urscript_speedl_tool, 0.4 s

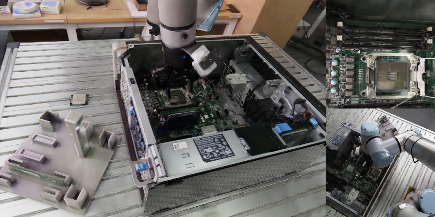R 99 396 439, 21 98 6, 93 -22 29, 61. Camera 489, 10 73 68, 99 -13 0

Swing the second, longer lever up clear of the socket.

speedl(in_tool([0.000, 0.027, 0.008, 0.10, 0.01, 0.00]), a=5)
rq_move(74)
